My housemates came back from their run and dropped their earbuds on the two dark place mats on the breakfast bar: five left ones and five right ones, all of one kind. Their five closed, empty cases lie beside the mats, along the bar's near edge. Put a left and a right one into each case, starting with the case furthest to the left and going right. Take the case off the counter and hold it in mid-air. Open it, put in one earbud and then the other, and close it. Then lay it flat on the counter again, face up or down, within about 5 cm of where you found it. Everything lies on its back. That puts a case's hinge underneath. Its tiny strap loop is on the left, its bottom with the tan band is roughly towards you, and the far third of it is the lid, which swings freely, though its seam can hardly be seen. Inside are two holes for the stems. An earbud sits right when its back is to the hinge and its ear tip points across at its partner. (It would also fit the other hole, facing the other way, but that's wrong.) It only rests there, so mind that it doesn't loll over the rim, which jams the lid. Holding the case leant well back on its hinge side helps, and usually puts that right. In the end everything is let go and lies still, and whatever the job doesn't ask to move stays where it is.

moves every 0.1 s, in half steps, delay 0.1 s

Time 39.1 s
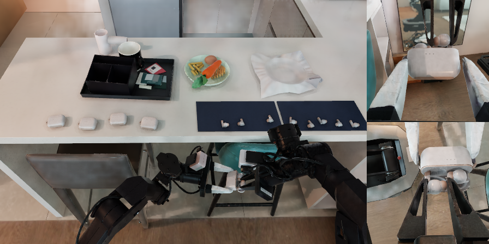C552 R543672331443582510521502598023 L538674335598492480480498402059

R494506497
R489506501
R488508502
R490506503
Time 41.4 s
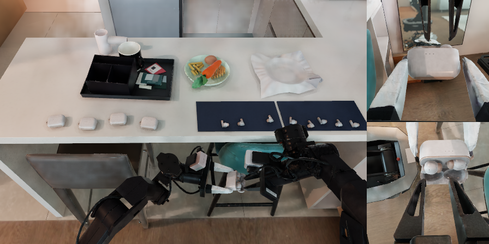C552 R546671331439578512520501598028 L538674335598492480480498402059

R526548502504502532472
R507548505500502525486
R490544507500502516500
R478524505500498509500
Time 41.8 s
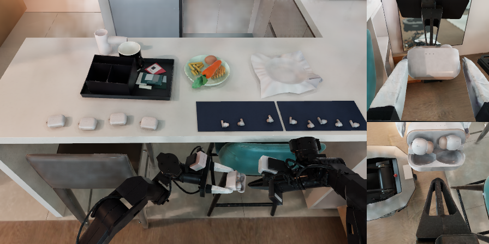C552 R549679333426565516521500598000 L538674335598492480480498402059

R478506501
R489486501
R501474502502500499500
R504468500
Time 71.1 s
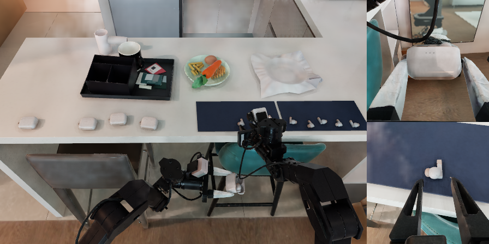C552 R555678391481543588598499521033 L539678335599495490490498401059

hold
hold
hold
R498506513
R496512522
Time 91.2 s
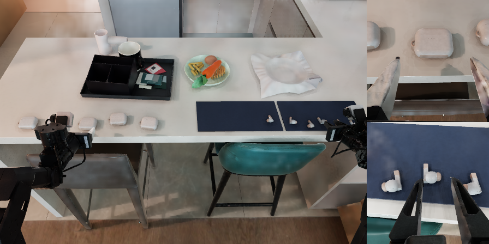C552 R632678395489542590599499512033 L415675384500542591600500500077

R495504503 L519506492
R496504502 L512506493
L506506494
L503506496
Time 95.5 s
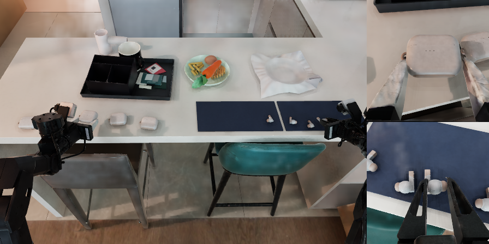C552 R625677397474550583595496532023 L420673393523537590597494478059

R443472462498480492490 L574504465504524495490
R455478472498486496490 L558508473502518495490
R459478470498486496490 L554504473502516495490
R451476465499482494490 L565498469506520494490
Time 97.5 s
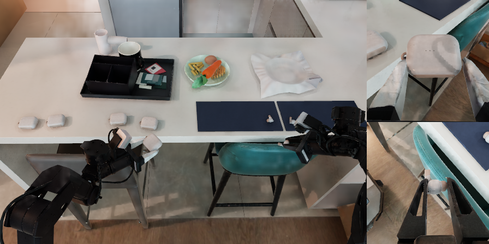C552 R581669365445568549561492579023 L477674367578516560562489422059

R448482462497482495490 L573504463503524494490
R462480475500486496490 L553506471503518496490
R465482478500486496490 L552504474503516496490
R461482474502484495490 L562502471503520494490
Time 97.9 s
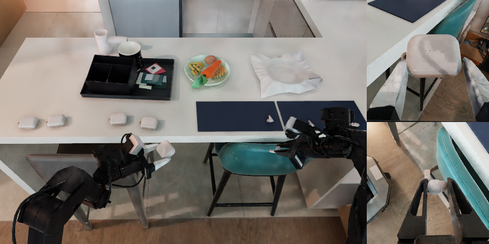C552 R573668359442571540552494585023 L488675362585513550552489415059

R451482468502482495490 L576502464505526493490
R464480476503488496490 L552506474503518496490
R467482477500488496490 L550506475503516496490
R462486473499486494490 L561502469503520494490
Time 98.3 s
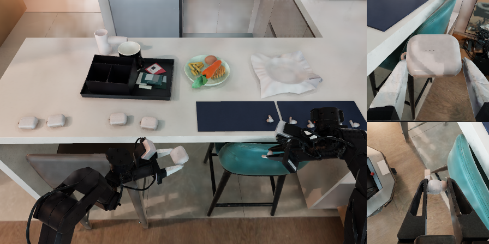C552 R565667353440573533543495590023 L499676356592509539540490409059

R452484469499482494490 L575500462505524493490
R465484478503486496490 L553504471503518496490
R469484480503488496490 L549506473503516496490
R466486475500486496490 L559504470503520494490
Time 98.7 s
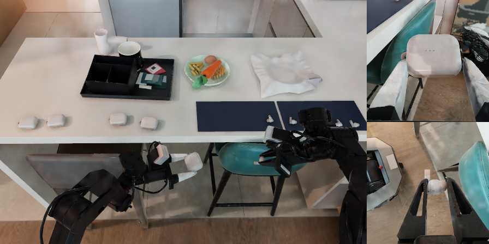C552 R558667348440576524534497594023 L510677351596505527528491404059

R456486469500482496490 L573502463505524493490
R469486480503488496490 L555506471503518496490
R473490480503488496490 L551506472503518496490
R472494474501486497490 L556504470503520494490
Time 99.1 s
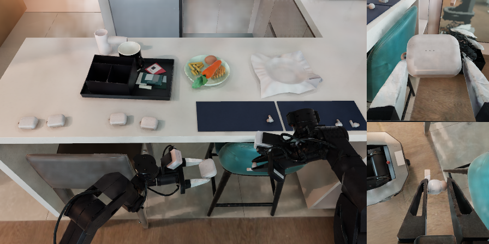C552 R551666342440578516525499597023 L521677346599501515515494401059

R470496473500486496490 L561502465503522494490
R478496480501490497490 L547506470503518496490
R483496486502492499490 L536506478501514497490
R486496487502492499490 L532504478501512497490
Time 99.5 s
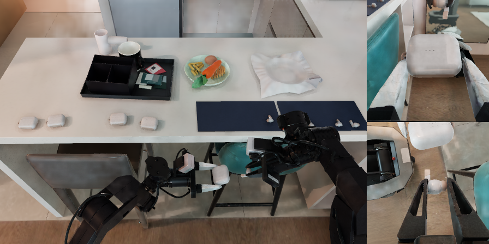C552 R547667338441580510517500599023 L530677341600497502502496400059

R487496489502494499490 L528502480503512496490
R490496490502494499490 L527502479501512497490
R492494493 L522502486501508497490
R493494495504496498490 L518500488502508499490
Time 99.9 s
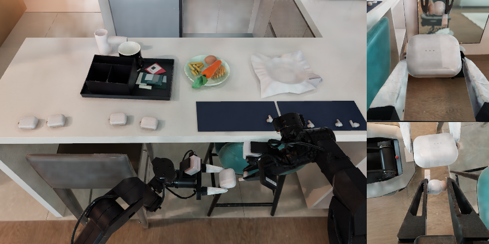C552 R545668336441580507513501599023 L535678338600495496496498400059

R493494495 L516500487502508499490
R494494494 L516500487501506497490
R495494496502496499490 L517502486499506498490
R495492498 L514502488500506500490
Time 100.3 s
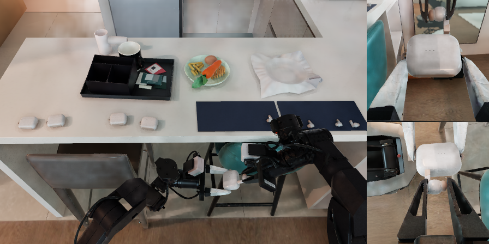C552 R544668334442581505512502599023 L537678337599494492492499400059

R494490501 L510500490
R496492502 L503498494
R499494503 L502498495
R499492503 L502500495
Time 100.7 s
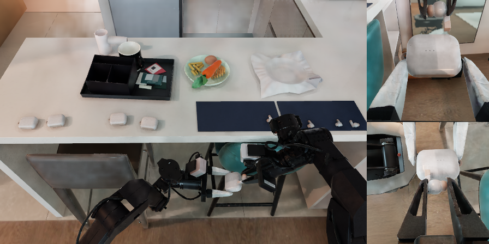C552 R544668334442581505511502599023 L538679336599494490490498400059

R499492503 L503498496
R499494503 L503498496
R498496501 L503500496
hold
hold
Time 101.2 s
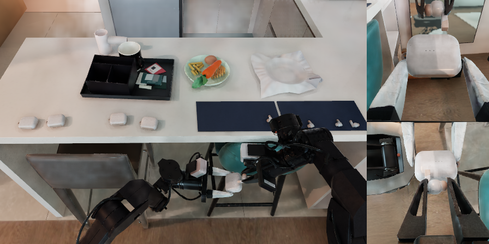C552 R544668334442581505510501599023 L539679335599494490490498401059

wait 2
R502508504500500504490
R504514507499500507490
R511516503
R516514500
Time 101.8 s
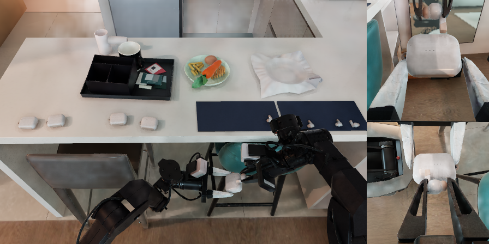C552 R543668334440580505510501600023 L539679335599494490490498401059

R521512498
R528512496
R528518496
R523522497 L500496500
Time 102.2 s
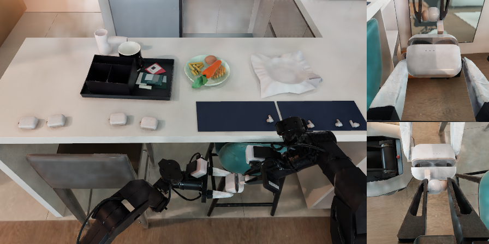C552 R547671334439579505509501600023 L539679335599495490489498401059

R514526497 L500496500
R508528498
R508516498
R510500497
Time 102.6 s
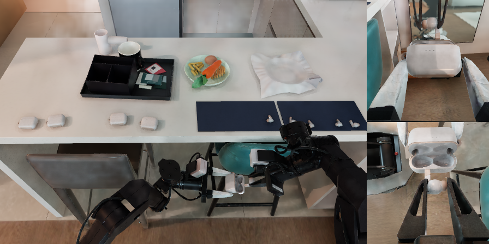C552 R550674334440580506510500599023 L539679335599494490489498401059

R498480492
R484470488
R481482490
R483496493
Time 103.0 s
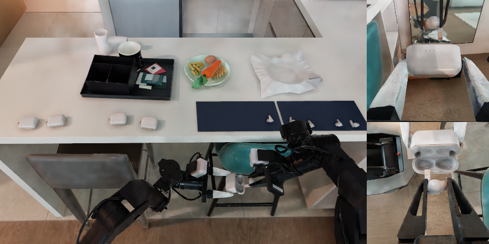C552 R549672333440580505510501599023 L539678335599494489489499401059

R488506495
R488510495
R488508495
R494504497
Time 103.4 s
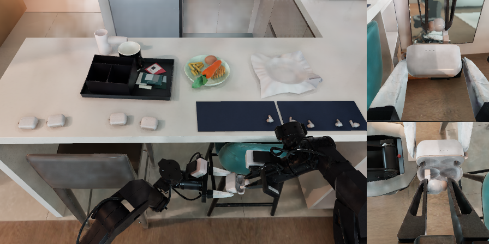C552 R546673332439579505510501599023 L539678335599494489489499401059

hold
hold
hold
R496504497501500497490
R492508498
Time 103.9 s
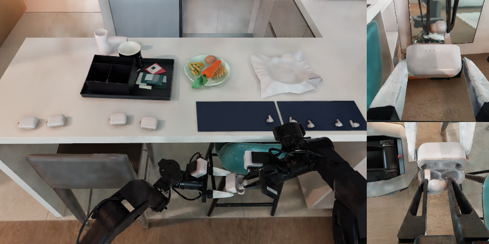C552 R545673332439579505510501600023 L539678335599494489489499401059

R489508497
R491508496
R493510495
R493512492
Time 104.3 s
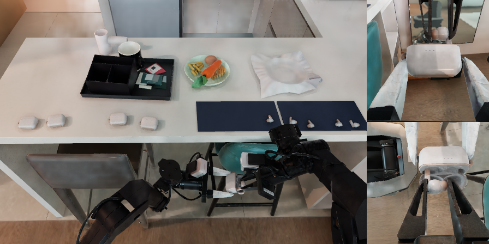C552 R543674331440580505510501600023 L539678335599494489489499401059

R496508493
R495506498
R490506503
R488510502
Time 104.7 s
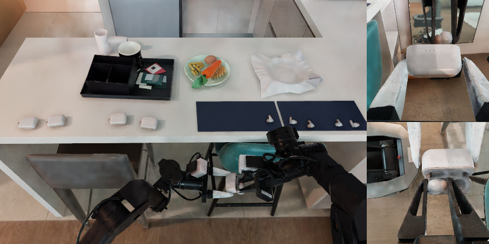C552 R542676331440580505510501600023 L539679335599494489489499401059

R491508500
R496506500
hold
hold
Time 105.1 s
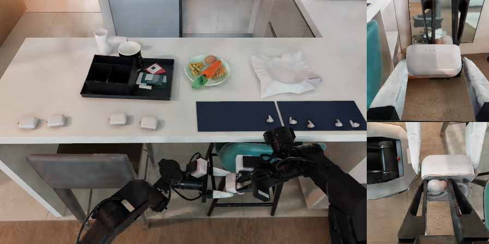C552 R541676331440580506510500600023 L539679335599494489489499401059

hold
R500502500499500498514
R500502500499500498506
hold
hold
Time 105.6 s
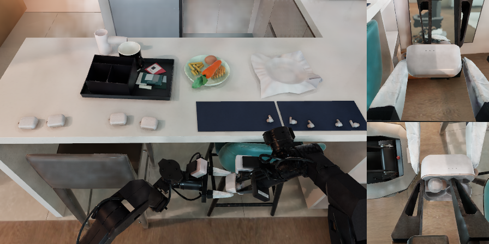C552 R541676331440580506510500600030 L539679335599494489489499401059

hold
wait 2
R509494500
R517490502500502500500
R528484501
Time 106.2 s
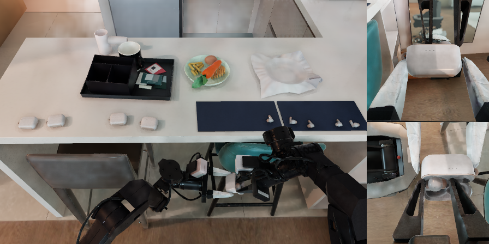C552 R541676331441580505510500600029 L539679335599494489489499401059

R536480499
R549476515505514504505
R559474534507526510505
R545480528508522507500
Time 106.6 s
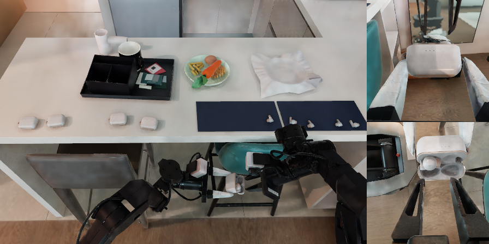C552 R549673333440579509515500599032 L539679335599494489489499401059

R540490535508522507500
R539496547507526510500
R539498543507524508500
R535502544507524508500
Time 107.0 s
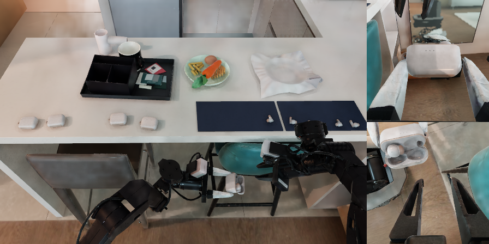C552 R557671341438575524532496595033 L539679335599494489489499401059

R534504554508528511500
R531506545508522507500
R535508544507522508500
R538506554507528510500
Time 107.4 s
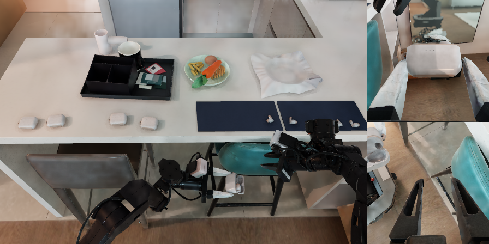C552 R562671351439569538548493588033 L539679335599494489489499401059

R535506547508522507500
R534506545507522508500
R537506555507528510500
R534508545507522505500
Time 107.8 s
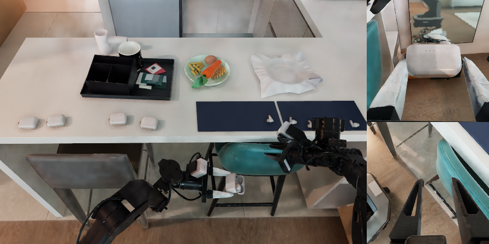C552 R568671361442563552563493578033 L539679335599494489489499401059

R533510544506522506500
R538506554507528510500
R534506545508522507500
R535510544506522506500
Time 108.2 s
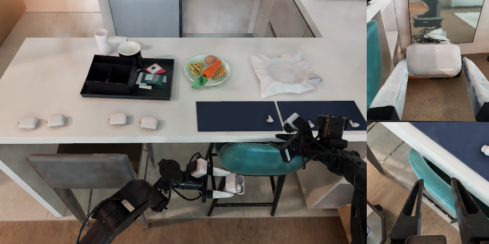C552 R574671372449556565575493565033 L539679335599494489489499401059

R538508554507528510500
R534508545507522508500
R525510546507520505500
R523510551507524508500
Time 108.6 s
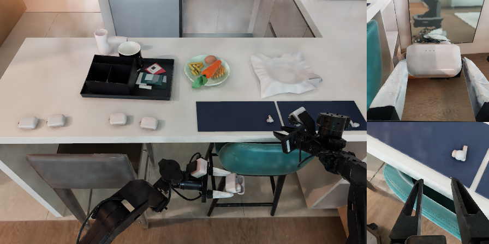C552 R580672381457550575586495552033 L539679335599494489489499401059

R517512548508520507500
R506516536505514504500
R499518528505512504500
R499516523504510503500
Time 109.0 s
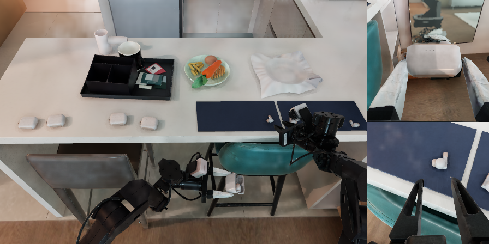C552 R583675390466545582592498539033 L539679335599494489489499401059

R499514519502508504500
R499514514501508502500
R500512513503506501500
R499508512501506502500
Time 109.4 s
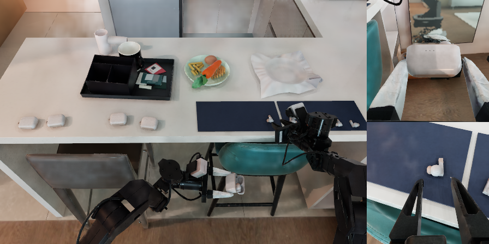C552 R583677394470543585594499533033 L539679335599494489489499401059

R501510511501506502500
R499510512501506502500
R499506507
hold
